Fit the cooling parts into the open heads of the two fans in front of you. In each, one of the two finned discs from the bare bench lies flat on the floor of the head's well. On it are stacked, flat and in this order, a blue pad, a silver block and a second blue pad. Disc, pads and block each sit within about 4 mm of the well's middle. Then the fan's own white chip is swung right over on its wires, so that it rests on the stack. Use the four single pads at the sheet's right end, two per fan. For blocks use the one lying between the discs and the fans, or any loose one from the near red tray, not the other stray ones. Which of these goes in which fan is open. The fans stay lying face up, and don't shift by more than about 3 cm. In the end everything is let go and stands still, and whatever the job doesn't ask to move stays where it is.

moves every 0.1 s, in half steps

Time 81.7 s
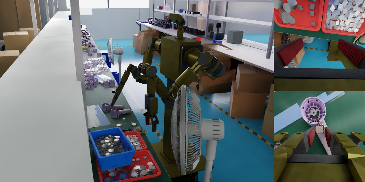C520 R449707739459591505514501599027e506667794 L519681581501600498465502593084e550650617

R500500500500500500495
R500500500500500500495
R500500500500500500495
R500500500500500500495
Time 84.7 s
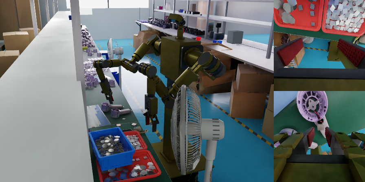C520 R448700738527595515511481598029e476629777 L519681581501600498465502593084e550650617

R490470492489500517500
R489472494489500517500e495526537
R493484495495500509500e491508526
R496496505
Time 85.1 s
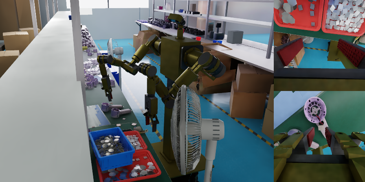C520 R446696737518598511513487598029e476633782 L519681581501600498465502593084e550650617

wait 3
R500498500
hold
R501478498
R501460496
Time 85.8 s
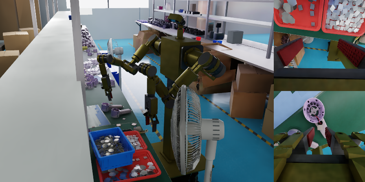C520 R446693738518598511513486598029e476632781 L519681581501600498465502593084e550650617

R506452470499514504528e488474492
R513452447497530508528e493474483
R515452440497534508521
R518456437495534507505
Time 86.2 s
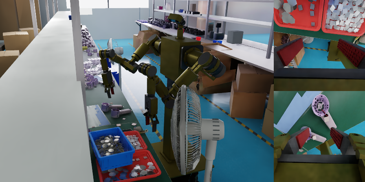C520 R449683727516599506535489593056e475627777 L519681581501600498465502593084e550650617

R517456436495532507500
R517458436496532505500e498470476
R512474462497518503500e492478493
R503492492
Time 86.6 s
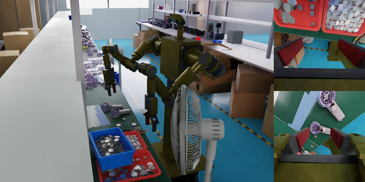C520 R452676716513599500550494586056e476623772 L519681581501600498465502593084e550650617

hold
hold
hold
R499502497500502500500e501498498
R500510487500508500500e501500496
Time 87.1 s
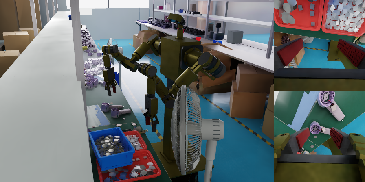C520 R452676716513599500550493586056e476624772 L519681581501600498465502593084e550650617

R504520472499516502500e504502495
R507532458499522504500e505504493
R510542448499526504500e508506490
R512548443499530504500e508506488
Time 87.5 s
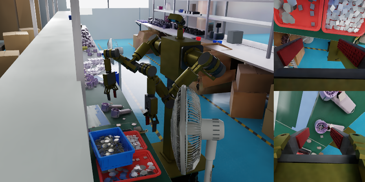C520 R452684707509599497567496574056e477624771 L519681581501600498465502593084e550650617

R517552436497536503500e511506487
R518558432495538502500e511508487
R521562431495540502500e514508486
R523562430495542502500e514508484
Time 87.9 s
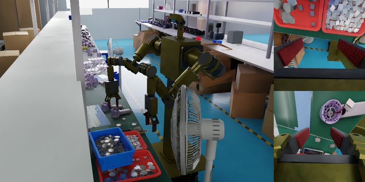C520 R456696692505599490587501550056e480626768 L519681581501600498465502593084e550650617

R525560430493540502500e514508484
R523558436492540499500e514510486
R523556440492538499500e514510486
R524552445492536497500e513508488
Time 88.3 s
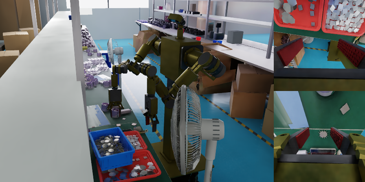C520 R460707679502599483597503525056e482627765 L519681581501600498465502593084e550650617

R521546452491532497500e512508490
R517538459492526497500e509508493
R516530467494522498500e510504491
R513520477496516499500e506504494
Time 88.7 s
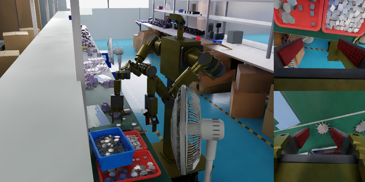C520 R463715670499597477600501503056e485629763 L519681581501600498465502593084e550650617

R508512488498508499500e503502497
R504504495e500502500
hold
hold
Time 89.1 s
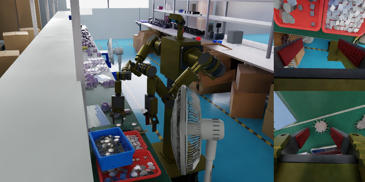C520 R465716668499597476600501500056e485629762 L519681581501600498465502593084e550650617

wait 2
R500502500
R500506500
R502506501
Re520526499
R500504500e522528497
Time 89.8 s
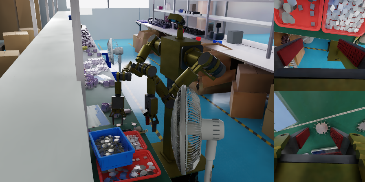C520 R464717669498597476600502500056e487631762 L519681581501600498465502593084e550650617

R507506498
R502504501
R500504500
R497504501
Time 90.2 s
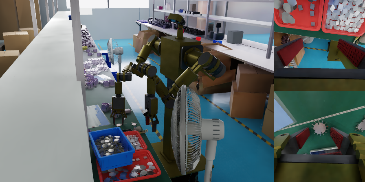C520 R466718668499597476600501499056e488633762 L519681581501600498465502593084e550650617

R497504501e508512501
R497504501e508512501
R499504502
R500504500
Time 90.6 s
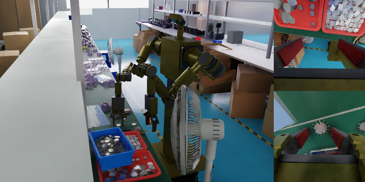C520 R465719668499597476600501499056e489633762 L519681581501600498465502593084e550650617

R500504500
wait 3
R499498502
hold
hold
R500498500500500500495
R500498500500500500495
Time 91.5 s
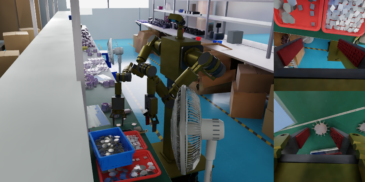C520 R465719668499597476600501499055e489633762 L519681581501600498465502593084e550650617

R500500500500500500495
R500500500500500500494
R500500500500500500494
R500500500500500500494
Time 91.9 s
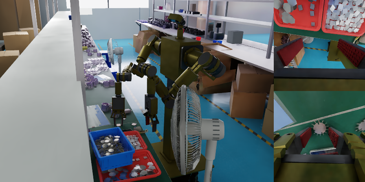C520 R466719668500597476600500500046e489633762 L519681581501600498465502593084e550650617

R500500500500500500494
R500500500500500500495
R500500500500500500494
R499500502500500500507
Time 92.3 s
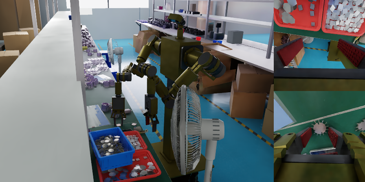C520 R466719668500597476600500500045e489633762 L519681581501600498465502593084e550650617

hold
hold
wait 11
R499486502
R501472504
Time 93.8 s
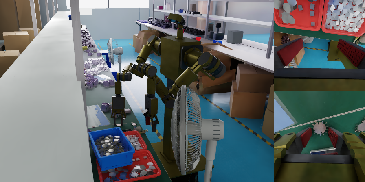C520 R466717669499597476600500500045e488634764 L519681581501600498465502593084e550650617

R493456531497500503500
R486446557496500505500
R482446574496500505500
R484444575495500507500e483538570
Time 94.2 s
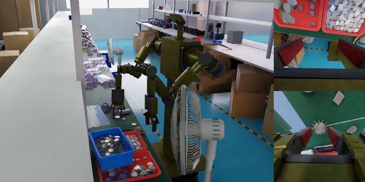C520 R463706681496596473600504500045e483639775 L519681581501600498465502593084e550650617

R483444577495500507500e492536565
R484444573494500506500
R485448567494502506500
R486452563496502505500
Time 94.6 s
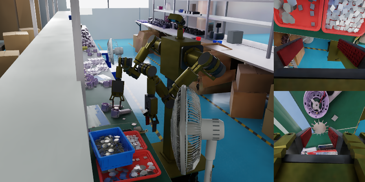C520 R460694695492595470600509499045e480644787 L519681581501600498465502593084e550650617

R492472535
R497492509e506508502
Re508508494
hold
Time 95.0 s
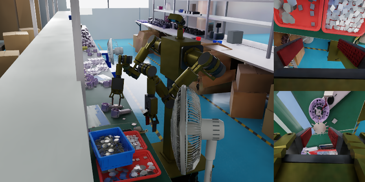C520 R459692699491595469600509499045e480646791 L519681581501600498465502593084e550650617

hold
hold
R497522514e512520515
R491560542497500503500e537558545
R493568550e544564554
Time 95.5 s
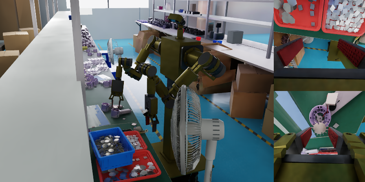C520 R458697702490594468599510499045e483650794 L519681581501600498465502593084e550650617

R500538530e523532530
R499508508
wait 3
R501502498
R501504498
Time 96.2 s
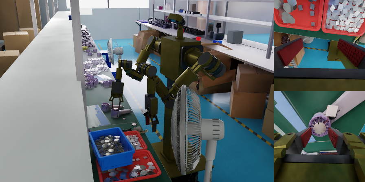C520 R458702706490594469599510498045e486654798 L519681581501600498465502593084e550650617

R500504500
R500504500
Re515512495
Re513510494
